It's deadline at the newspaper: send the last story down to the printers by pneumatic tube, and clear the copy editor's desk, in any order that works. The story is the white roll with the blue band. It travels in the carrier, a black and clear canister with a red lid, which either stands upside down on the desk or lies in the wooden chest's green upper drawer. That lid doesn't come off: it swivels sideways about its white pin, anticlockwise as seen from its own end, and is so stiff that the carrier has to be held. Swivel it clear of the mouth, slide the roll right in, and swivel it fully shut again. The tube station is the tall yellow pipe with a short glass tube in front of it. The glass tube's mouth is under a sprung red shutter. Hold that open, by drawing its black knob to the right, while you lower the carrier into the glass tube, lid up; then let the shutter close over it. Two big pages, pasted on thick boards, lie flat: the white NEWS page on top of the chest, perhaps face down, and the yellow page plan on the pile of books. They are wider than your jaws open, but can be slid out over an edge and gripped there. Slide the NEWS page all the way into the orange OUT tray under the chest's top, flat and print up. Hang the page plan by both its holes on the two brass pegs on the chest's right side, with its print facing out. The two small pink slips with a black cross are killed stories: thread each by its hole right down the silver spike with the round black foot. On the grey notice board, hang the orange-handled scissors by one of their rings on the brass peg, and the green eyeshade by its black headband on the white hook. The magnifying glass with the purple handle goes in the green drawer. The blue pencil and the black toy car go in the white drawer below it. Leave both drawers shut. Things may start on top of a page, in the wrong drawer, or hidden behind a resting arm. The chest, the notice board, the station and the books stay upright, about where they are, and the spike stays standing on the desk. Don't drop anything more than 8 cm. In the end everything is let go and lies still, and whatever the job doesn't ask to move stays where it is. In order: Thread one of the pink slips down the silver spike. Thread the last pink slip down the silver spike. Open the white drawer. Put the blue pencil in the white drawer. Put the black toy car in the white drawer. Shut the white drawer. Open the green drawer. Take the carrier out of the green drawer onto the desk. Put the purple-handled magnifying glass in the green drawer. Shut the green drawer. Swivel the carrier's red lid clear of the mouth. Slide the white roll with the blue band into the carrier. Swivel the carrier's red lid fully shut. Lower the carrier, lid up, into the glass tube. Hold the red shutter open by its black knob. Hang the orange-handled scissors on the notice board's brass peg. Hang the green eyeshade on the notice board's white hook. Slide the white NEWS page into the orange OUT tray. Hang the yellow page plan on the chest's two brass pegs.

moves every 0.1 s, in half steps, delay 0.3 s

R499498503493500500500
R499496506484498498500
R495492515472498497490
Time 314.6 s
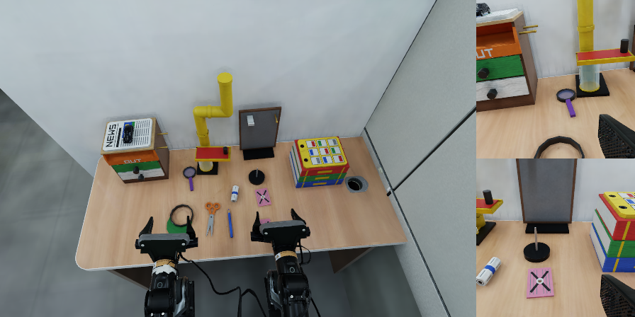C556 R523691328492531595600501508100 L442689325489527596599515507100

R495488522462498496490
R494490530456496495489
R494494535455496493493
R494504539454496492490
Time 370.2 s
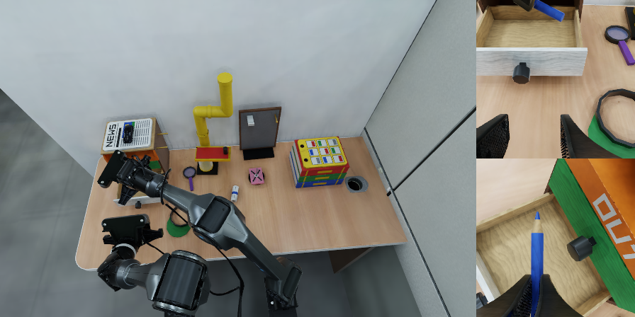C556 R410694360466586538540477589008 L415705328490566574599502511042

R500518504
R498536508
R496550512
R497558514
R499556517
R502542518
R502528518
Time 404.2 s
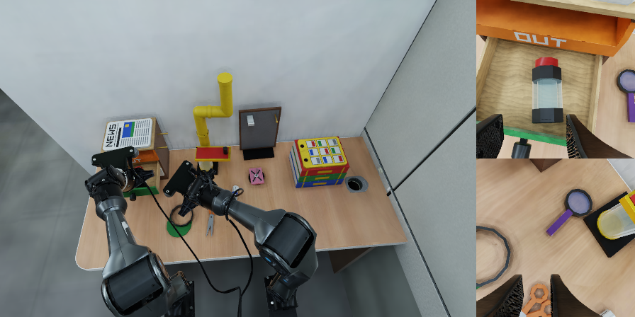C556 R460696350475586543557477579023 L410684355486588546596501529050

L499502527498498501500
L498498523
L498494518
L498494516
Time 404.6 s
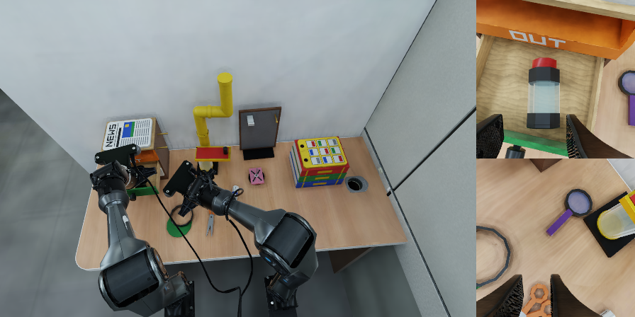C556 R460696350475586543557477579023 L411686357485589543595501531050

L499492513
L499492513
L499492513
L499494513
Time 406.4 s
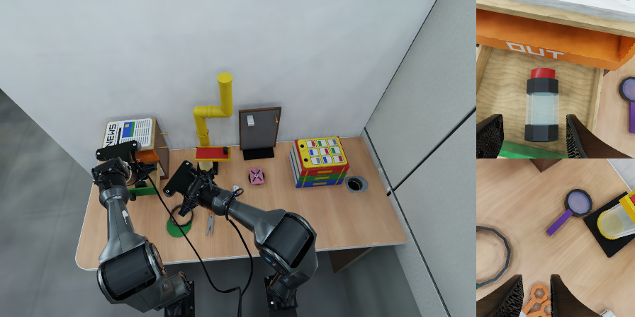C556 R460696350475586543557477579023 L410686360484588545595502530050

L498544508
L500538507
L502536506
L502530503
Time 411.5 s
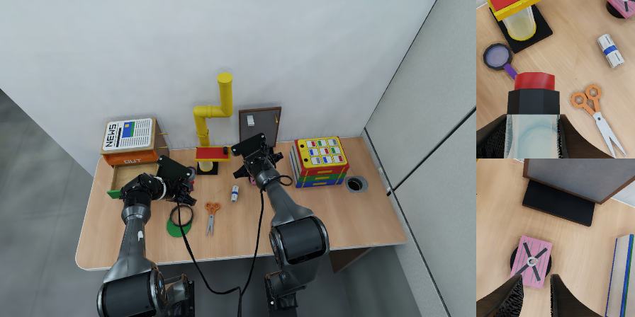C556 R514695374505586551593477529023 L453695349525588540582503442036

R524504511499508498500 L582530468499546498500
R518502510 L580534472499544498500
R512502507 L578536473499544498500
R508504502 L576538474499544498500
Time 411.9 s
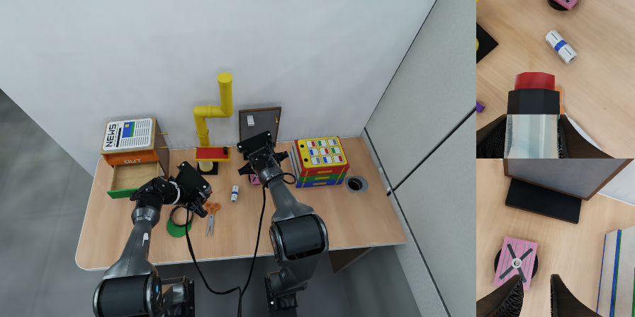C556 R517695375508586550594477525023 L467699344534589531563503422036

R507506500 L576540474501544497500
R507506500 L576542474499542498500
R507506500 L576542474499542498500
R507504500 L575544473499540498500
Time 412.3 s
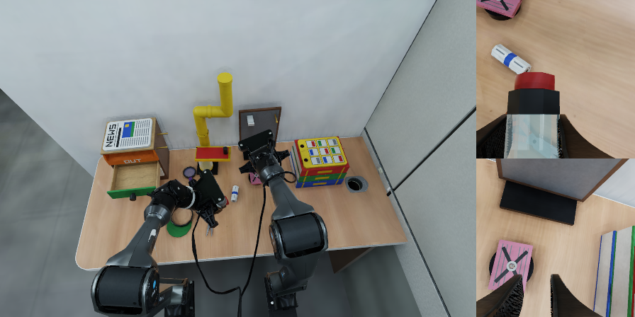C556 R518695376508586551594477524023 L479705340541589521540503409036

R504502500 L574544474499540498500
L560552478500534500500
L548560483499526498500
L528562491499514498500
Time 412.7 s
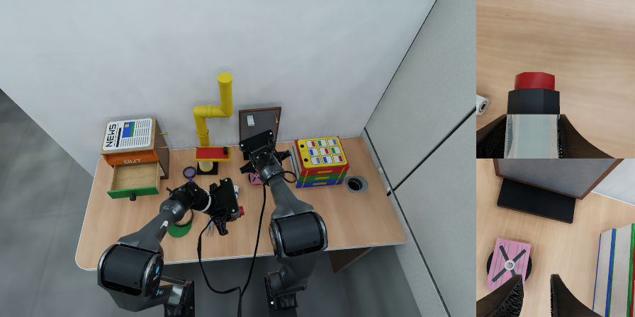C556 R519695376509586550594476524023 L492712335545588510517503401036

L514562496499506498500
L506546498
L505532497
L505518497
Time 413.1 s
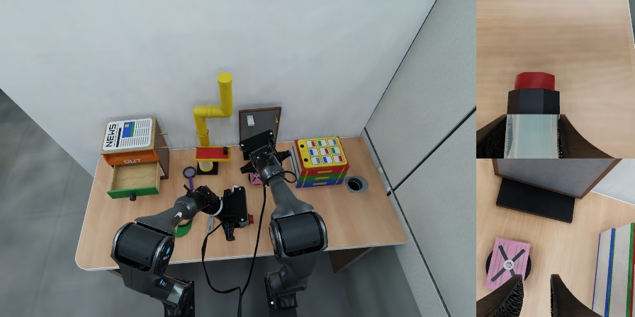C556 R519695376509586550594476524023 L497722334546589506506504400036

L504510495
L504506495497500499518
L503504493496500500518
L503504493496500500510
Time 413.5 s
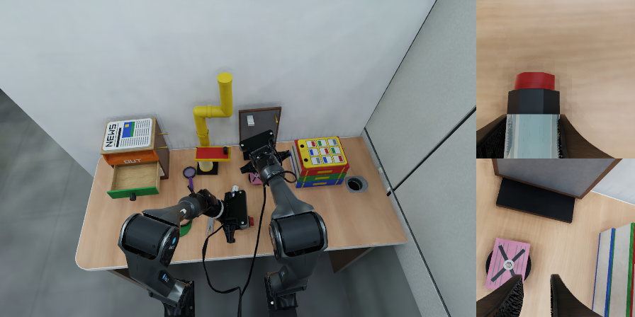C556 R519695376509586550594476524023 L497725335546588507505505400040

L503504493
L501504494
L501504494
L497492495
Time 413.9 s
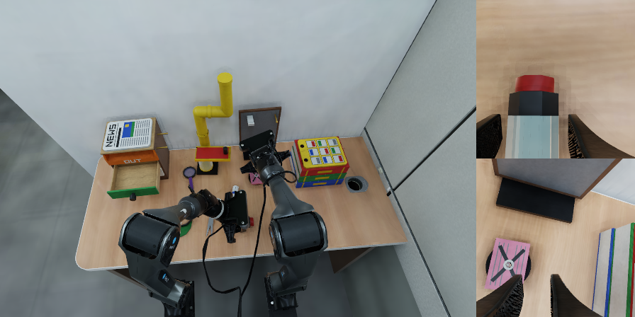C556 R519695376509586550594476524023 L497725334546588507506504400053

L493480497
L488458496
L483442499
L486448504
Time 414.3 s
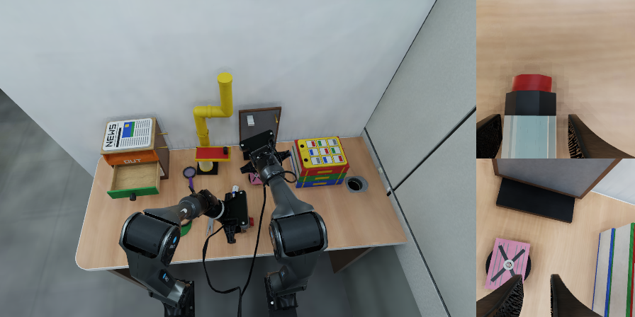C556 R519695376509586550594476524023 L497725333546589505506503400053

L486454504
L487458506
L487460506
L489464505
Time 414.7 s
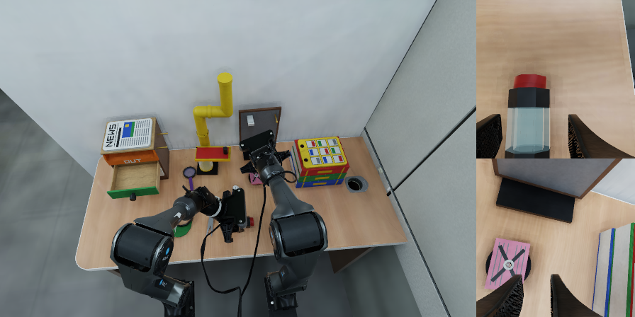C556 R519695376509586550594476524023 L495718332546589504505502400053

L492470505
L494478506
L493478507
L493476507
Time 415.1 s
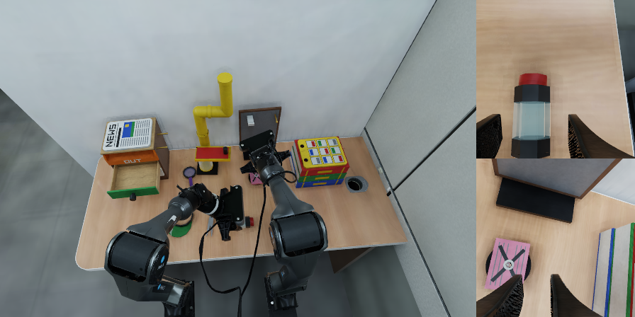C556 R519695376509586550594476524023 L494714332546589504505502400053

L493472507
L493472507
L494480506
L495484508
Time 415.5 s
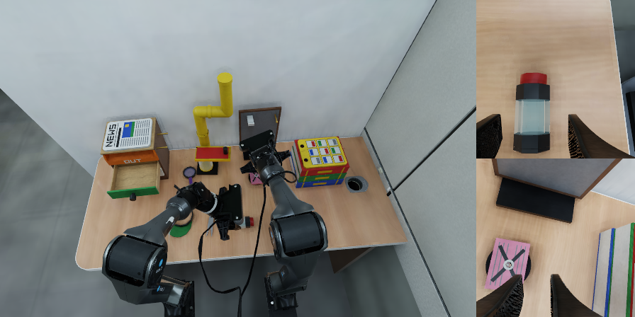C556 R519695376509586550594476524023 L493711332546589504505502400053

L497488507
L498488508
L498488508
L498488508
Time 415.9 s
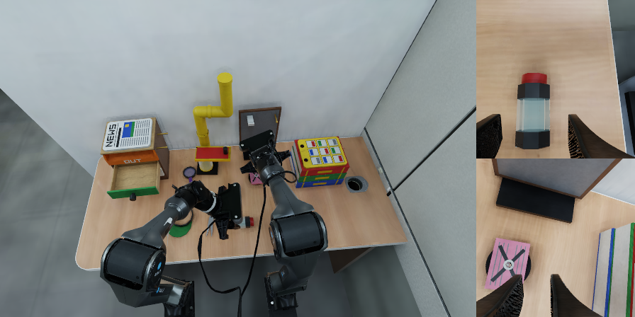C556 R519695376509586550594476524023 L493711332546589504505502400053

L497492507
L498496504
hold
hold
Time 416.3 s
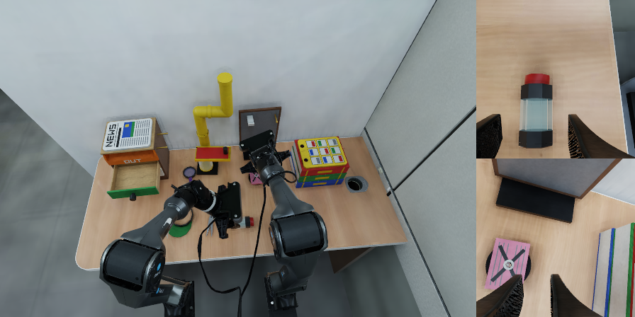C556 R519695376509586550594476524023 L493709333546589505505503400053

hold
L489496509502494499500
L480490520503486501500
L463482536506472501500
L449478547507462503500
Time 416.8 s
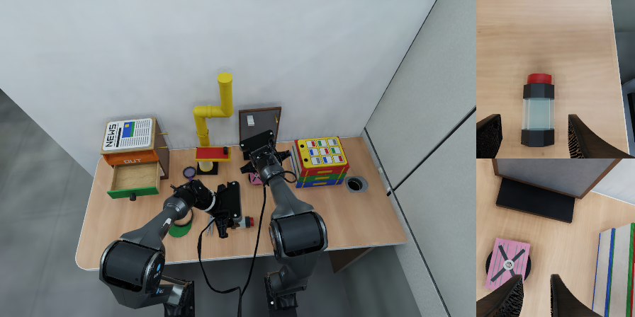C556 R519695376509586550594476524023 L491709334546588506507503400053

L438474552507456503500
L433474555508454505500
L431472552509454503500
L428472551509452503500
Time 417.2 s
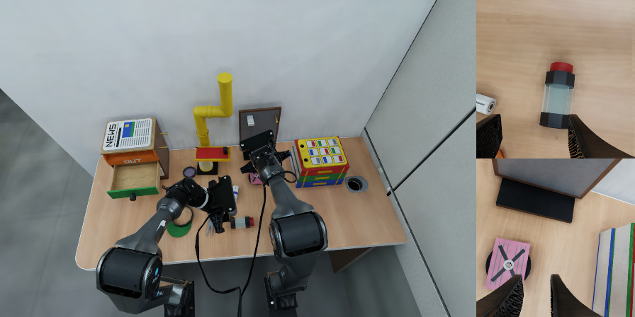C556 R519695376509586550594476524023 L485706339544589515523505403053

R487502499502500503500 L425472546508452502500
R473506499 L424472544508452502500
R446510494504498507500 L422472541510452501500
R425514494507498510500 L420470538510452501500
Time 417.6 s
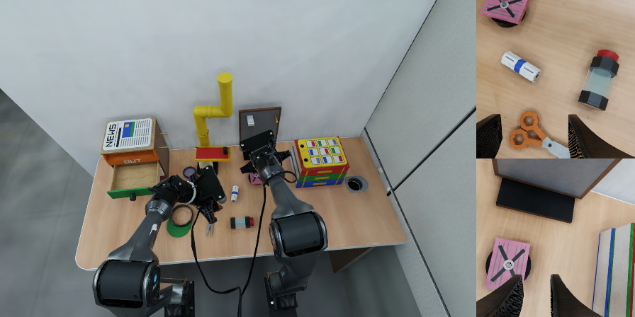C556 R519695376509586550594477523023 L473701346536589528547509412053

R414518492508498512505 L417470534510452501500
R412518493508498512505 L418468532510452501500
R412518493508498512505 L418468527510452501500
R411518491508498512500 L415468524511452502500
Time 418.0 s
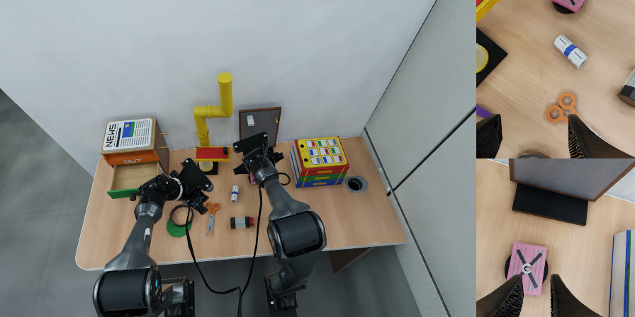C556 R508697375505585552596481522026 L458696352525588541570512430053

R411516491508498512500 L413470521513452501500
R411518491508498512500 L413468516512452500500
R411518491508498512500 L412468512512454500500
R411516491509498513500 L413468509512454500500
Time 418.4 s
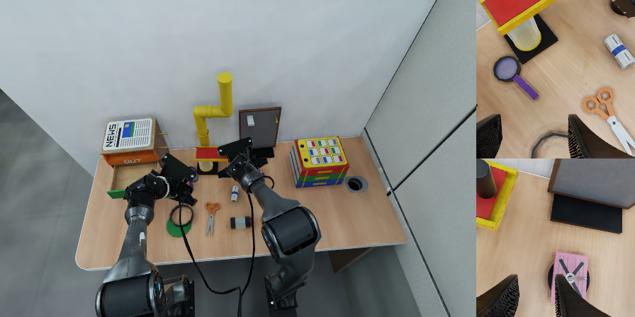C556 R494700374501583556597485521030 L445692354513586549586515451053

R411514491509498513506 L412468504513454501500
R409512492509498513506 L411468503513454501500
R407510493509498513500 L411466498514454500500
R406508494509498513500 L411466496514454500500
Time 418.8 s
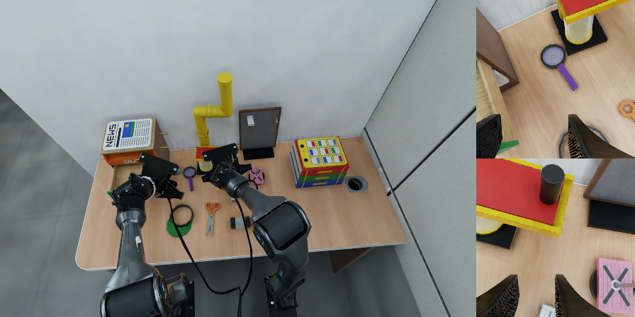C556 R483703372497581558597489520033 L432688354501584554595516472053

R405508493509498513500 L412466490514454500500
R406508492509498513500 L413466487514454500500
R422506493508498512500 L414466484514454500500
R439504494505498508500 L414466482516454502500
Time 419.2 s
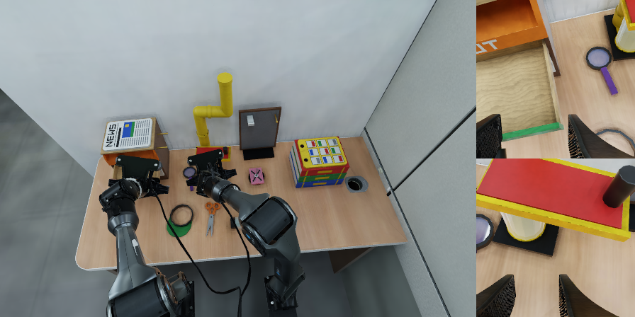C556 R467706371492578562598495520035 L417683351486581557599516501053

R446502494504498507500 L414468477516454502500
R451502494504498507500 L416468473516456502500
R459502496504498507500 L417466471516456502500
R466502496503498505500 L419466467516456502500
